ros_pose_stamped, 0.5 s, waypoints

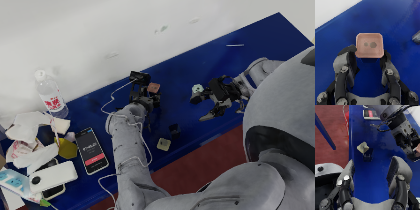R 303 -44 122, 39 84 -38, 92 -38 10, 67. L 495 -23 42, 37 -82 -44, -87 -47 14, 42. Camera 39 379 868, 41 -38 -83, -68 -73 0
right_pose: {position: {x: 0.3028, y: -0.0444, z: 0.1222}, orientation: {x: -0.673, y: -0.487, z: -0.485, w: 0.274}}
right_gripper: {position: 0.0674}
left_pose: {position: {x: 0.4952, y: -0.0228, z: 0.0419}, orientation: {x: 0.748, y: -0.401, z: 0.421, w: 0.319}}
left_gripper: {position: 0.0420}

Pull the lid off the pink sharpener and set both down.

right_pose: {position: {x: 0.3165, y: -0.0843, z: 0.1342}, orientation: {x: -0.488, y: -0.612, z: -0.605, w: 0.146}}
right_gripper: {position: 0.0683}
left_pose: {position: {x: 0.3843, y: -0.0341, z: 0.1263}, orientation: {x: 0.775, y: -0.315, z: 0.238, w: 0.493}}
left_gripper: {position: 0.0000}
